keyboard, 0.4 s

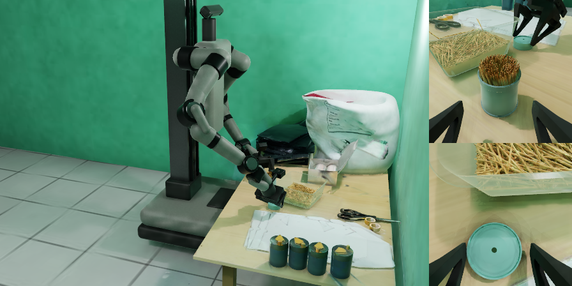R 243 824 1552, 35 82 45, 79 0 -62, 63. L 238 802 1793, 28 21 -94, -96 0 -29, 67. Base. Camera 848, 0 34 94, 100 0 0

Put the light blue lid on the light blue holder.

R> d2 f6 w2 L> a2 r2 w8
